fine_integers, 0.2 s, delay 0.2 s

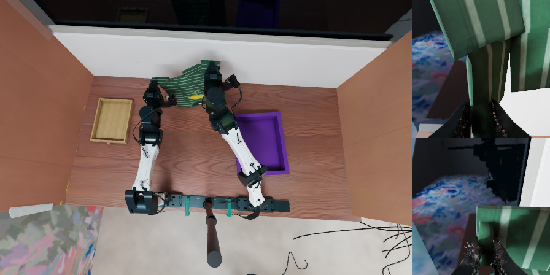R 548 19 493, 100 7 6, 6 3 -100, 11. L 501 265 408, 100 9 1, 1 -2 -100, 14. Camera 73 19 1164, 26 1 -97, 4 -100 0
54760,1874,49268,-11763,11307,-11669,1133,50097,26467,40812,-12540,11257,-11681,1384

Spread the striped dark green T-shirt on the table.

59864,492,48596,-10932,9977,-12498,0,55006,24832,41373,-11254,10654,-12427,0
